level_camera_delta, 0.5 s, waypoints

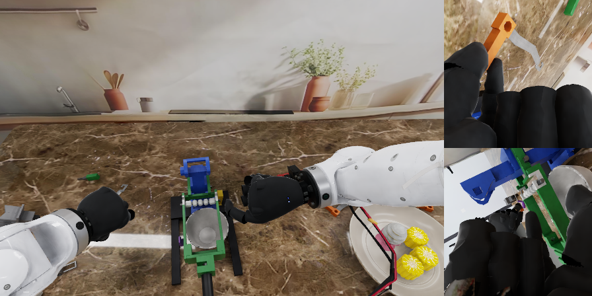R 42 486 300, -47 87 16, 88 43 21, 40, tips -4 -122 203, 10 -171 195, -25 -133 94, -8 -135 88, 8 -125 80. L -245 543 265, -6 100 2, 28 -1 96, 7, tips 2 142 194, 7 151 183, -23 131 94, -13 128 84, 4 124 76. Camera 625, 0 73 69, 100 0 0

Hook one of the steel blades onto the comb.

R500500500500500500502t500500500i500500500l500500500 L576413479497483437493t500500500i500500500
